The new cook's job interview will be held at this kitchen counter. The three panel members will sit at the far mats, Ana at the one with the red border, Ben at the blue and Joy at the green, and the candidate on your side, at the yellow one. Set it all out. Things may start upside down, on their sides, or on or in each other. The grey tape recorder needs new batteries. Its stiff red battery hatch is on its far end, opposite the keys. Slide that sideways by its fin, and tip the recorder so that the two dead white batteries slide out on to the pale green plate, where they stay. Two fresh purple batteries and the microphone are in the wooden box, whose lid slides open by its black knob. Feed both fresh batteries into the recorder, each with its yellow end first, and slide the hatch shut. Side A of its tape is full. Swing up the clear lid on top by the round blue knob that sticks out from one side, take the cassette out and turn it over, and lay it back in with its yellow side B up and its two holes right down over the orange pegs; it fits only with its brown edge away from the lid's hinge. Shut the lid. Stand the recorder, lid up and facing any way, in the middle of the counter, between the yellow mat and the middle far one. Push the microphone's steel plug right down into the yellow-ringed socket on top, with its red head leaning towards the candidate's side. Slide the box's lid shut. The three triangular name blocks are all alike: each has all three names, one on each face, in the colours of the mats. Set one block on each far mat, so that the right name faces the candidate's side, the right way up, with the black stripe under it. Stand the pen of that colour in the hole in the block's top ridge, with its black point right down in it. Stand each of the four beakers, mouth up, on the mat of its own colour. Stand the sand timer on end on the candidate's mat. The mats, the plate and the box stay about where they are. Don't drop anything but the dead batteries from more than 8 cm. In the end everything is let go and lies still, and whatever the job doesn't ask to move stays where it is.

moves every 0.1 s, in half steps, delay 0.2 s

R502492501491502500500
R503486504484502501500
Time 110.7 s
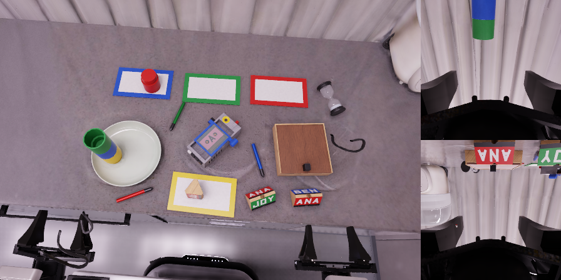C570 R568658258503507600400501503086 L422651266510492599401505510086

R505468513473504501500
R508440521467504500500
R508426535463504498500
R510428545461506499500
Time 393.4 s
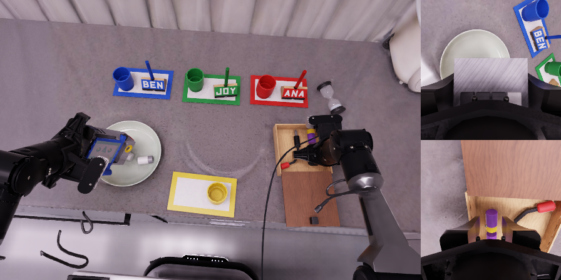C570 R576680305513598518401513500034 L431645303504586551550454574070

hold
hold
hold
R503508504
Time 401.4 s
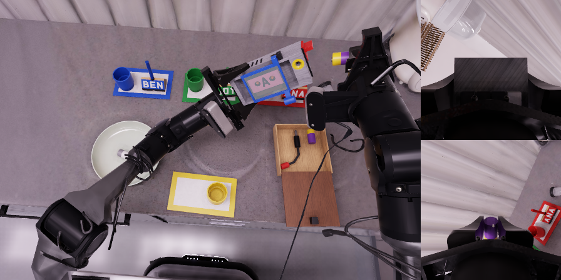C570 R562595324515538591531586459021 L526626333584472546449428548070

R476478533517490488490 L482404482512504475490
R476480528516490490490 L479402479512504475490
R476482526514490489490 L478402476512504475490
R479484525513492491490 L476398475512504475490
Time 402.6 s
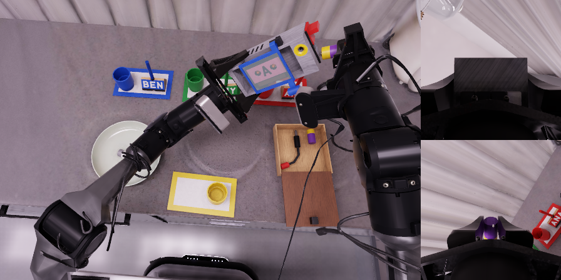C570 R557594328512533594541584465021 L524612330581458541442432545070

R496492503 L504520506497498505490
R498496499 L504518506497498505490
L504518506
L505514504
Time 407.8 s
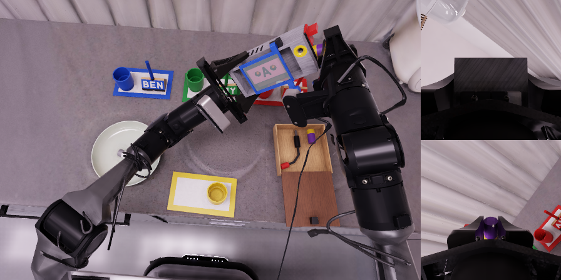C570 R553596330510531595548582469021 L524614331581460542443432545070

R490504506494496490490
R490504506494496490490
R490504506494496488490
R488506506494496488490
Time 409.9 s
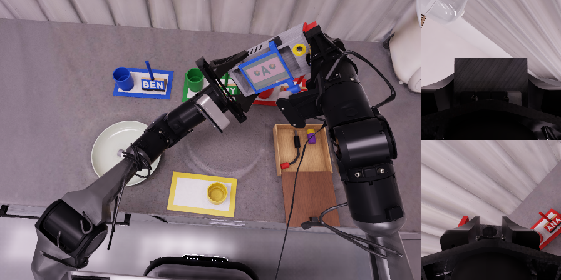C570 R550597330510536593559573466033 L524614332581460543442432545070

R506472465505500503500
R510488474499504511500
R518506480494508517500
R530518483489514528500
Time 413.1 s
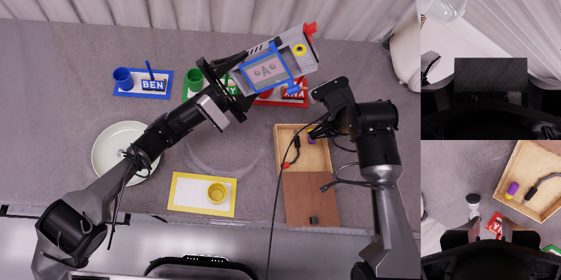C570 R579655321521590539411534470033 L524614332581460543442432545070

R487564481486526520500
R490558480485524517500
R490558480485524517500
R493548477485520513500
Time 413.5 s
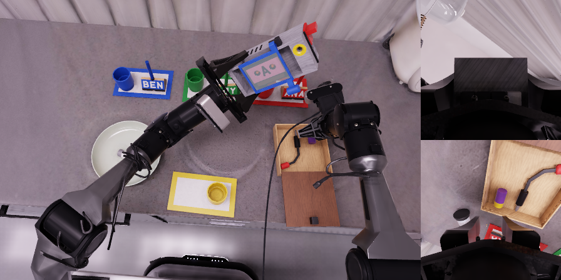C570 R577665321517593531404523483033 L524614332581460543442432545070

R496542476486518511500
R498536477489516510500
R500536476489516510500
R500534476487514509500
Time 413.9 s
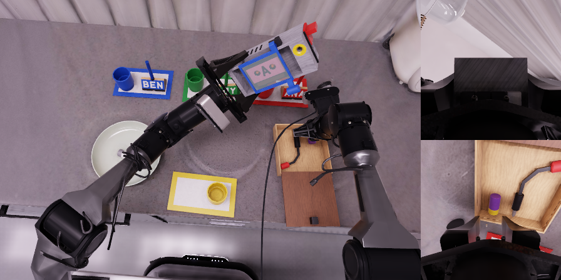C570 R576672322515595527402518490033 L524614332581460543442432545070

R501530474487514509500
R503528475488512507500
R503526475488512507500
R503524475488510507500
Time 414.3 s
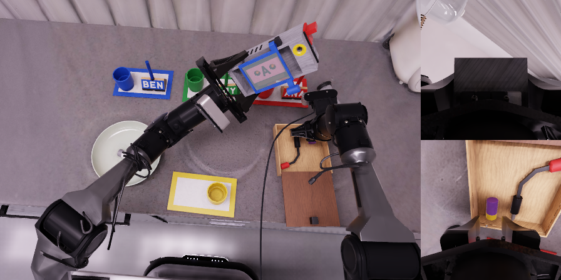C570 R576675322514596524401516494033 L524614332581460543442432545070

R504520473488510506500
R503514475488508506500
R501510474491506505500
R502508472491506505500
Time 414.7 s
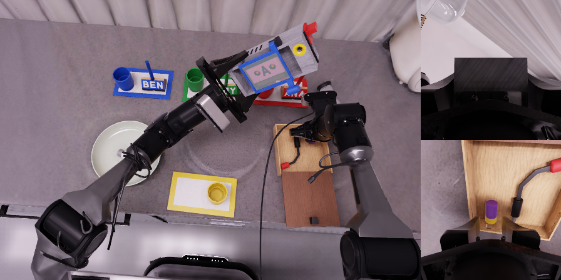C570 R576678322514596523401515496033 L524614332581460543442432545070

R501508474491506505500
R502508472491506505500
R502504477491506505500
R500500480492504503500
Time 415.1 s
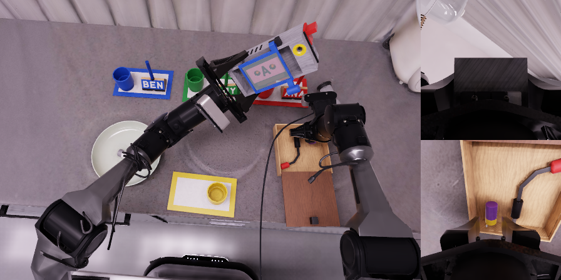C570 R576679321513597522401514497033 L524614332581460543442432545070

R500496487
R499494493
R499494497
hold
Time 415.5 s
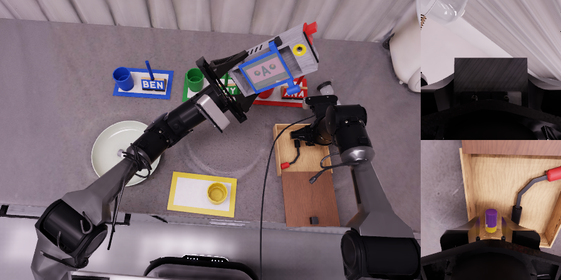C570 R576680319512598518401513498033 L524614332581460543442432545070

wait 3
R504508506503500499500
R508516511
R507524512
R507532514
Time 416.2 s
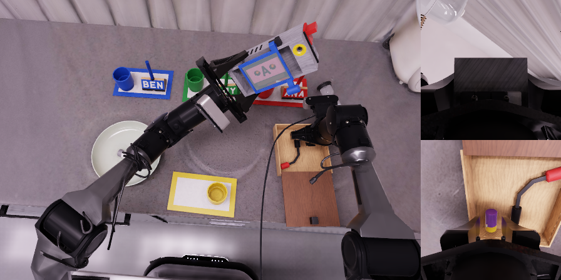C570 R576679318512598518401513499033 L524614332581460543442432545070

R503540512
R503546512
R503546508
R502544505497500501500
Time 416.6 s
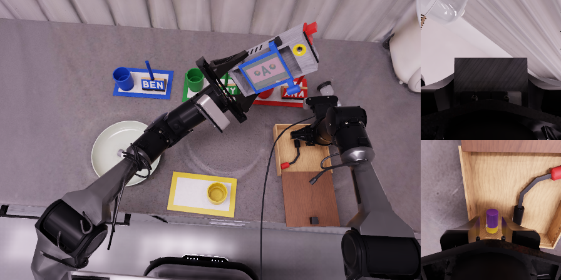C570 R577682320512597519401512499033 L524614332581460543442432545070

R503532504
R505524504
R502518505
R502516505
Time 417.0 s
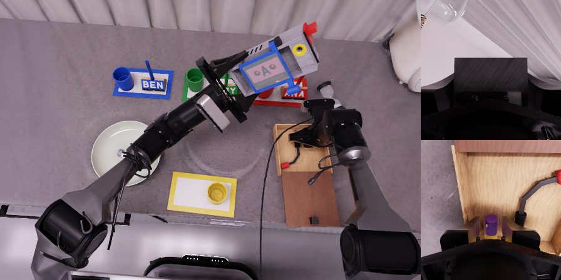C570 R577686320512598518401512499033 L524614332581460543442432545070

R500516504
R500516504
R500514504498498499466
R499508502498498499466
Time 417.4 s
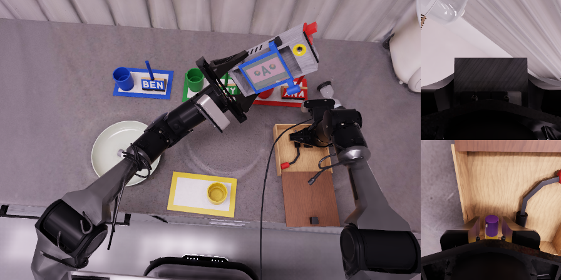C570 R577686320512598518401512499033 L524614332581460543442432545070

R500502500500500500479
R500502500500500500479
R500502500500500500479
R501488494496500498490
R500472487494500499490
R501452489
R500434496
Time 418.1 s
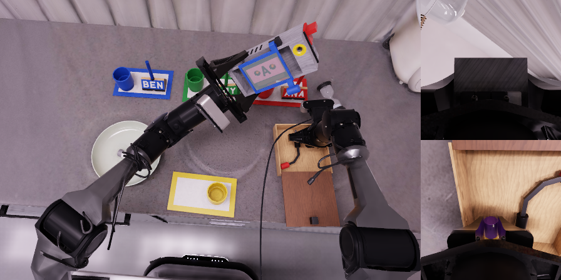C570 R577687320512598517401512499021 L524614332581460543442432545070

R499434502503498499490
R498444504505498498490
R499460502
R498466499
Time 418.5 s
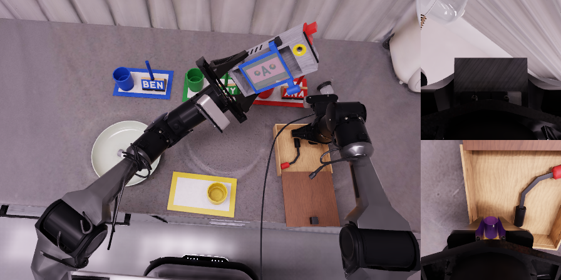C570 R577681320512598515401512500021 L524614332581460543442432545070

R499470497
R499472497
R499472497
R499472497
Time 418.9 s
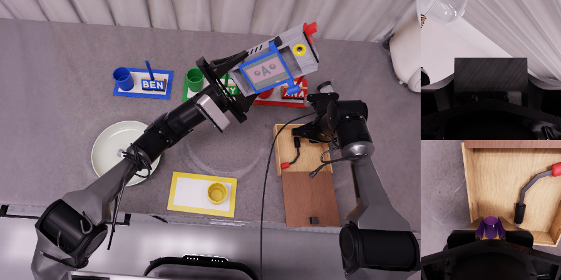C570 R578680320512598516401512500021 L524614332581460543442432545070

R498476499
R498484499
R498494499
hold
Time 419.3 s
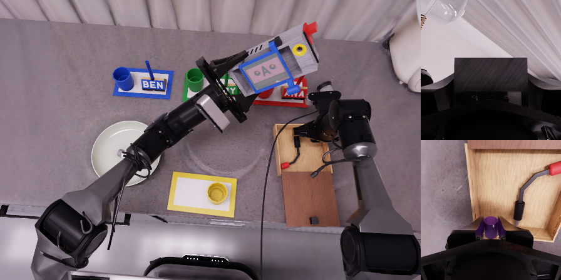C570 R577677320512598517401513500021 L524614332581460543442432545070

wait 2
R504494506504494495490
R507486512511488490490
R508470515518480480490
R509460518525474474490
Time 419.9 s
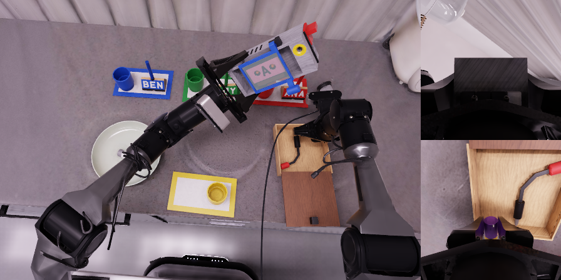C570 R578676320513597518401513498021 L524614332581460543442432545070

R505452518527468471490
R502444519530466470490
R502440519530466470490
R501440521531466468490
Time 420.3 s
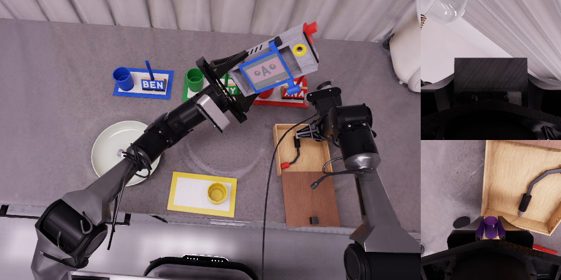C570 R579669322521593532404526487021 L524614332581460543442432545070

R500438522531466468490
R498438523532464469490
R498436523533464467490
R495434524533464467490
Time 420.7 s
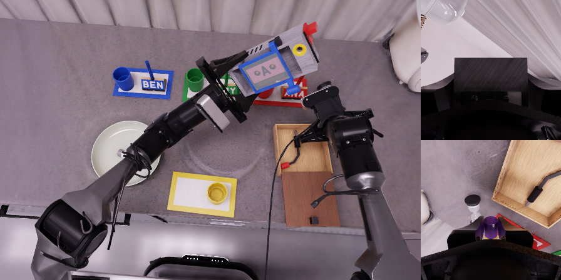C570 R578659322527583549413543475021 L524614332581460543442432545070

R492432525533464467490
R490432526533462467490
R487432527534462465490
R484430528534462465490
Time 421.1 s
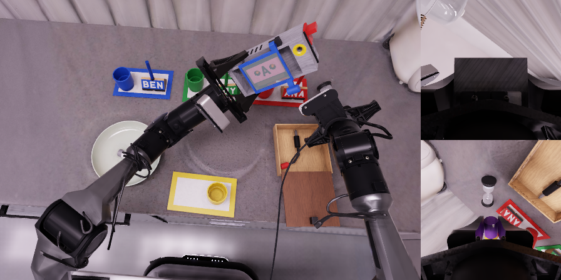C570 R578650323529572563425558469021 L524614332581460543442432545070

R483430527536462466490
R481428526536462466490
R479426525536462466490
R480426524536464466490
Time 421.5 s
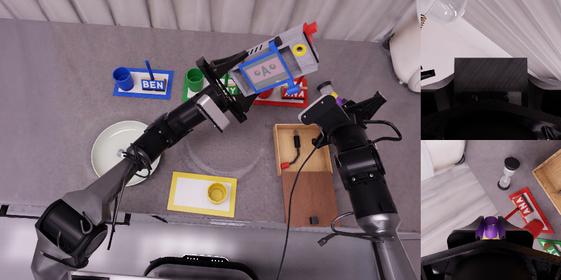C570 R577638325527554580445577467021 L524614332581460543442432545070

R481424522536464466490
R480426519536466466490
R478424518536466466490
R474424517536466466490
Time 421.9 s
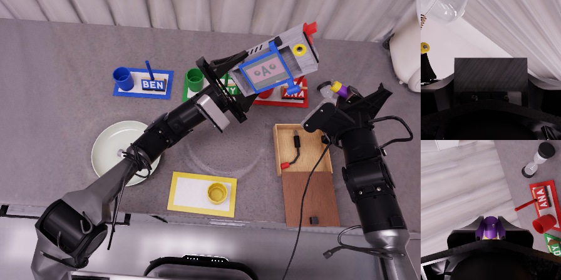C570 R576627326520536591466590472021 L524614332581460543442432545070

R473424516538468467490
R469426514538468467490
R468428511538470467490
R469430510539472470490
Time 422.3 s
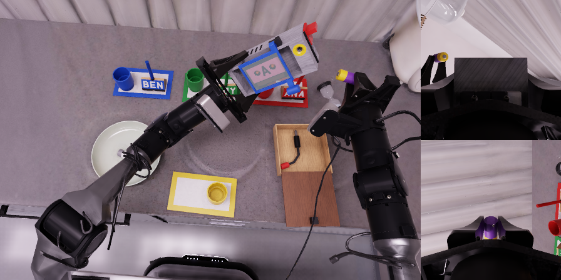C570 R574616327511517598489598484021 L524614332581460543442432545070

R467430509540472472490
R465430508541472475490
R462436506539470474490
R459440507538468471490
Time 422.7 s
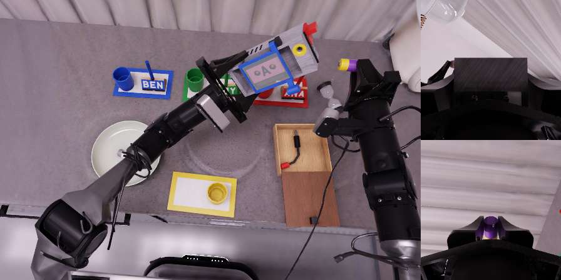C570 R571606328500499600510599501021 L524614332581460543442432545070

R457446511533468472490
R455452512532468471490
R453462511529468472490
R455468512527470475490
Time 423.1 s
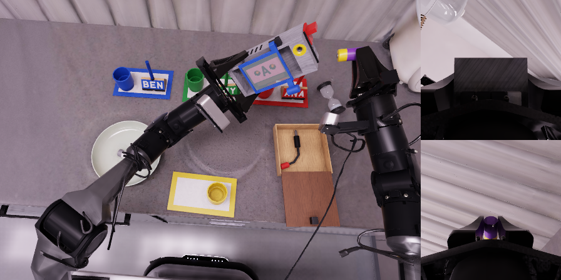C570 R566596328484484597529594520021 L524614332581460543442432545070

R463480513521476483490
R473488516516480490490
R482494516513484495490
R490500517508486502490
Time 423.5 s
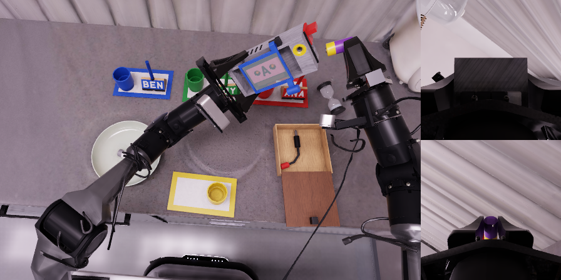C570 R558592328468477592542584535021 L524614332581460543442432545070

R494502517506490505490
R499502515505492509490
R503498512504494511490
R504496511503494512490
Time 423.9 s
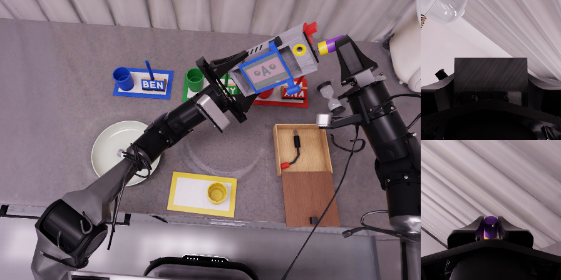C570 R556592329462477589545580540021 L524614332581460543442432545070

R504494511502494514490
R504494511502494514490
R506496512502494514490
R506496507503496512490
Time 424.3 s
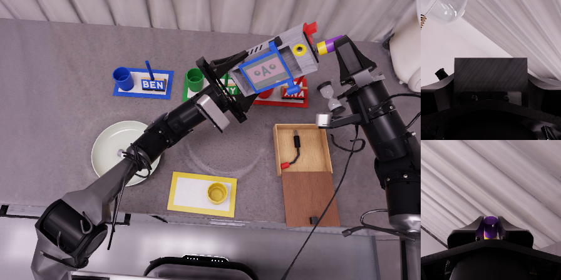C570 R555593330461477589546579541021 L524614332581460543442432545070

R507496503501498512490
R504494500501498507490
R503496499
hold
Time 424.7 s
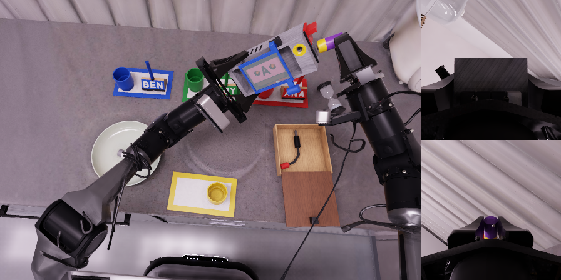C570 R556592331461474588541581542021 L524614332581460543442432545070

hold
hold
hold
R495504502
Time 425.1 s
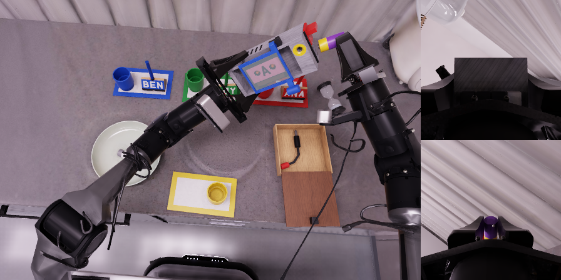C570 R556592331461474588540581542021 L524614332581460543442432545070

R490510502499500497490
R490512502
R488512501
R488514501
R486516502
R488518501
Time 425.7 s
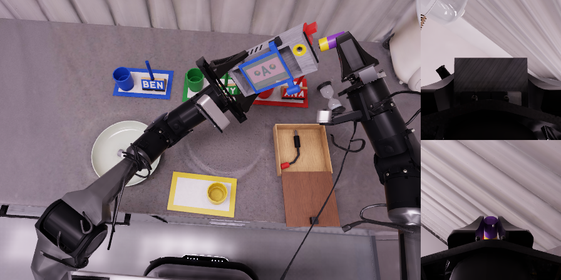C570 R556592331461473588540581543021 L524614332581460543442432545070

R492518503
R496520505
R497520505
R496522505
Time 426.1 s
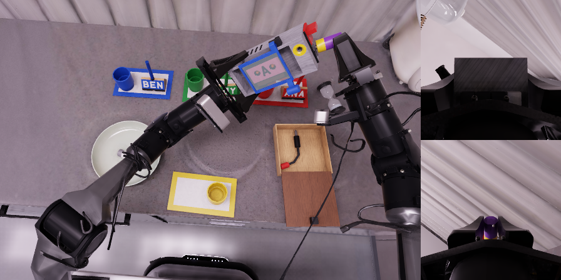C570 R555593331461473588540581543021 L524614332581460543442432545070

R492520503
R487518500
R481514498
R483514499
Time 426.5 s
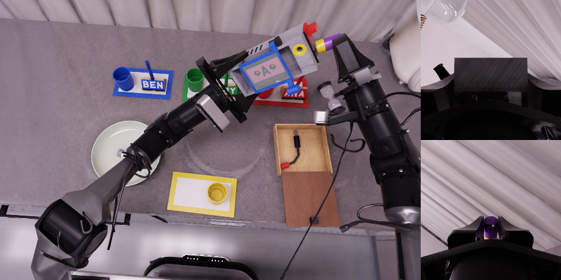C570 R556594331461473588540581542021 L524614332581460543442432545070

R487512498
R491510500
R491510500
R492510498
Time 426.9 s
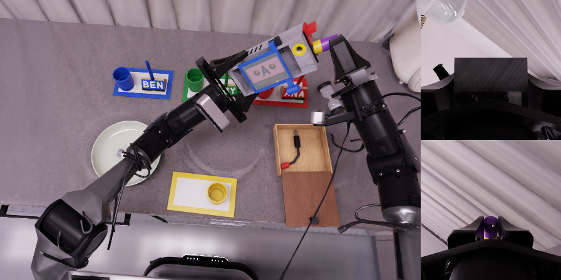C570 R554594331461473588540581543021 L524614332581460543442432545070

R492510498
R494510499
R496508500
hold
hold
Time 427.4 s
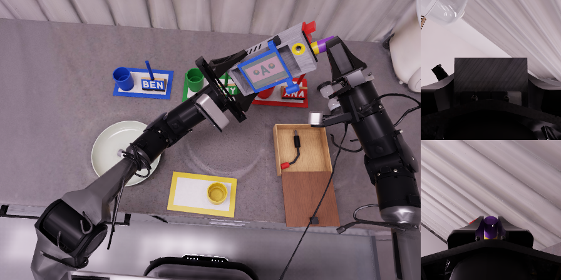C570 R553595331460474588540581542021 L524614332581460543442432545070

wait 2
L500498496
R500500500499502497490 L499498497
R498500499501502494490 L499498497
R498500499502502490490 L499496497
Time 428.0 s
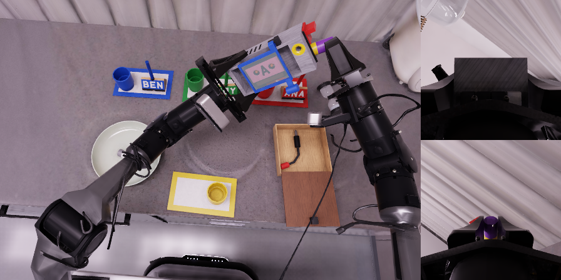C570 R553596331460475588541581542021 L524614332581460543442432545070

R496500498503502488490 L499496497
R492500498502502487490
R492500498502502487490 L501496498
R492500498502504487490 L501496498
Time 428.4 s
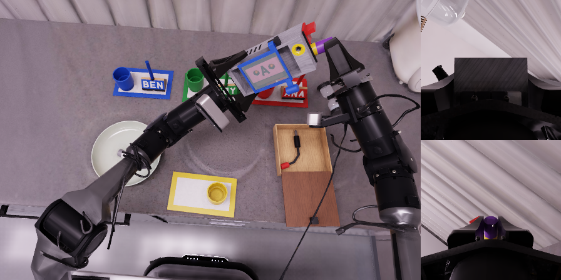C570 R553596331461475588544580542021 L524615332581460543443432545070

R492498498504502486490 L499496497
R491500500502502486490 L499496497
R489500499502502486490 L501496498
R489500499502504486490 L499496497
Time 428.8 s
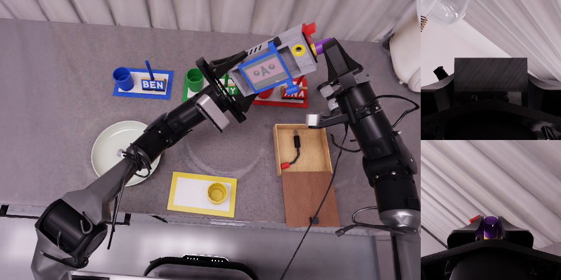C570 R552596331461477589549577541021 L524615332581461543443432545070

R489500499503504484490 L499496497
R489500499504502486490 L500496500
R487500498503500488490 L500496500
R490498498503500493490 L500496500
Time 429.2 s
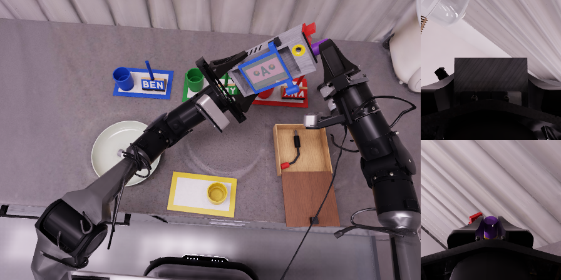C570 R551596331461478590554573541021 L524615332581460543443432545070

R494498499
R496498498
hold
hold
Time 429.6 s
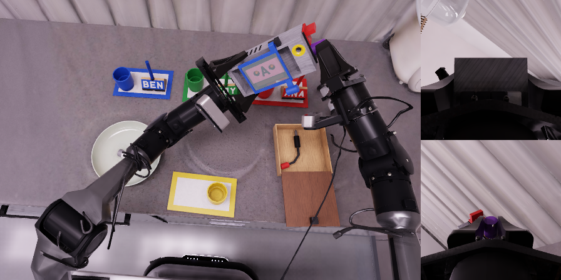C570 R550597331461479589557571542021 L524615332581460543443432545070

hold
hold
hold
hold
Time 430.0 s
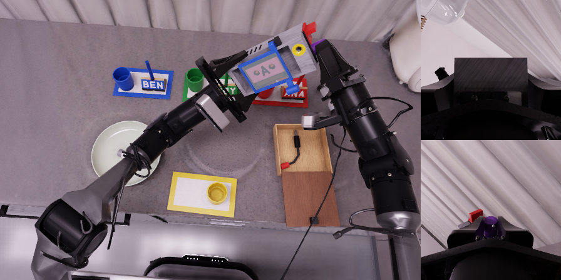C570 R550596331460479589557570542021 L524614332581460543442432545070

R499500502500500500514
R497500501500500500513
R499500502500500500511
hold
L499506502
L499506502
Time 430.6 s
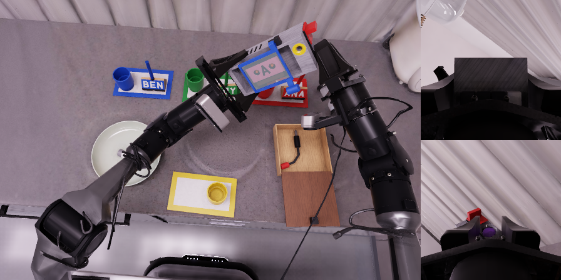C570 R550596331460479589558570542033 L524614332581459542442432545070

R502502490498496499500 L499504502
R503504479 L500504500
R510504469 L500504500
R520502463 L499504502
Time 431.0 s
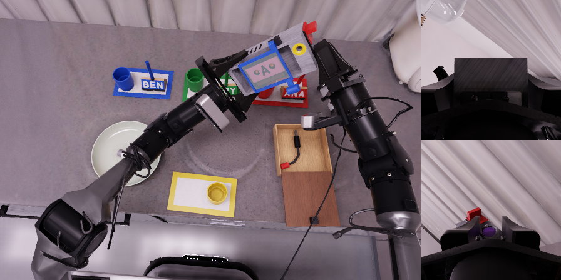C570 R550597330460479589558570542033 L524614332581459542442432545070

R524496467
R524494472502500501500
R517496484 L491516496498498510490
R509498491 L483526490498496519490
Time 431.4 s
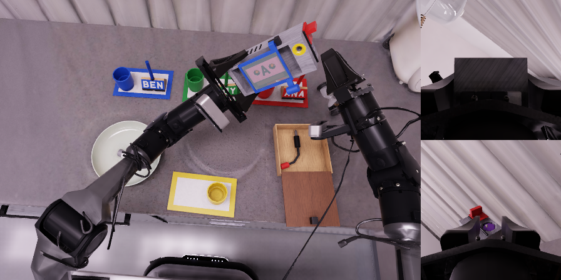C570 R553597326460480589558570542033 L524614332581459542442432545070

R514506498494512508500 L461526479499492530490
R525514503489524515500 L445524472502488538490
R518516500482530520500 L430512467505486540490
R501516494477530525500 L424502464506488538490
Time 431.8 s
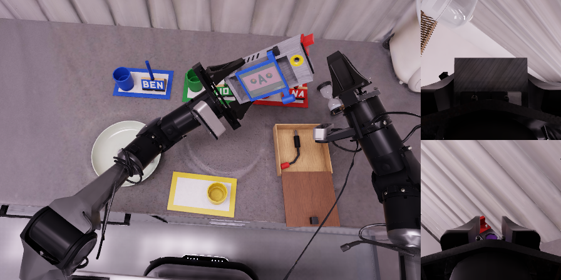C570 R555596324463480591558571540033 L521616328584468544449427545070

R490512489479524521500 L439502471505490531490
R473504478475516519500 L440502474505490527490
R458496471474510518500 L438506477503488526490
R456492470477506516500 L442510483500488524490
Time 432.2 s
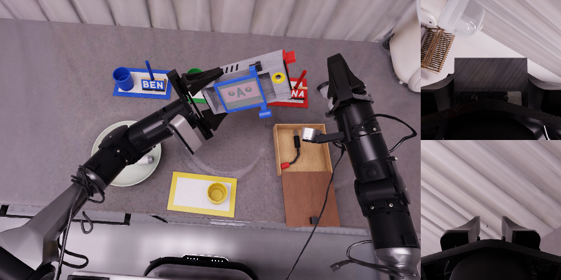C570 R555598324479486597554581524033 L510613320587480546460417538070

R449474463476506517500 L443508489500486522490
R445466458474506518500 L443510495499484521490
R436464454472500518500 L454514505497484516490
R430466456473494514500 L463518518495484511490
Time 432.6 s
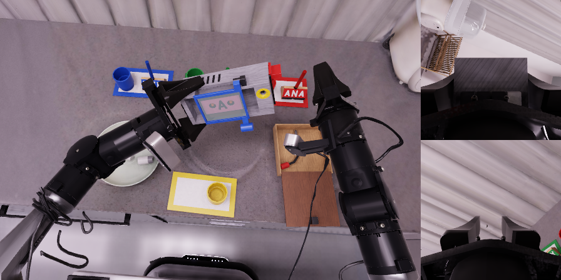C570 R547598318487502599545589504033 L499606311587486547470409530070

R447472468481492507500 L476528531490486506490
R450474474482490505500 L485538541487486505490
R453474482482488505500 L491546547484486506490
R462478491486490502500 L495548548484488506490
